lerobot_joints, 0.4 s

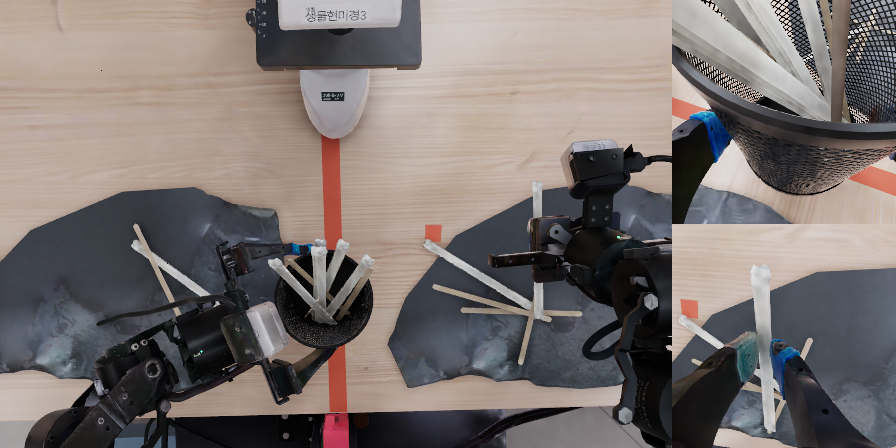R joints 10 28 -7 82 34 0 -72, 291 -218 84, 24 12 -96, 5 -99 -11, 8. L joints -18 -36 67 68 -18 -22 -26, 236 6 84, 32 -88 -35, -94 -34 0, 85. Camera 299 -10 706, 1 0 -100, -4 -100 0
{"right_j1.pos": 9.8, "right_j2.pos": 28.3, "right_j3.pos": -7.3, "right_j4.pos": 81.6, "right_j5.pos": 34.4, "right_j6.pos": -0.1, "right_j7.pos": -72.5, "right_grip.pos": 9, "left_j1.pos": -18.2, "left_j2.pos": -35.7, "left_j3.pos": 67.0, "left_j4.pos": 68.1, "left_j5.pos": -18.5, "left_j6.pos": -21.7, "left_j7.pos": -25.5, "left_grip.pos": 92}

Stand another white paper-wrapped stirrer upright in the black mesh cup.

{"right_j1.pos": -2.0, "right_j2.pos": 29.5, "right_j3.pos": -0.6, "right_j4.pos": 105.2, "right_j5.pos": 39.5, "right_j6.pos": 1.8, "right_j7.pos": -66.4, "right_grip.pos": 4, "left_j1.pos": -18.2, "left_j2.pos": -35.7, "left_j3.pos": 67.0, "left_j4.pos": 68.1, "left_j5.pos": -18.5, "left_j6.pos": -21.7, "left_j7.pos": -25.5, "left_grip.pos": 48}
